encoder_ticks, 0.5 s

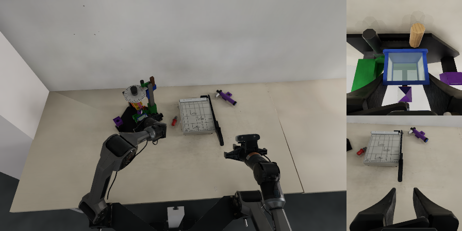R joints -2 34 -28 6 43 -7, 198 -290 189, 70 4 -72, 4 -100 -1, 26. L joints -44 126 -78 67 52 59, 440 124 40, 65 40 -65, -53 85 0, 56. Camera -130 5 992, 53 -3 -85, -6 -100 0
2028,2437,1729,2114,2533,1972,26,1550,3485,1162,2815,2642,2725,56

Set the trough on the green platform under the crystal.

2028,2437,1729,2114,2533,1972,26,1565,3492,1147,2816,2638,2735,15
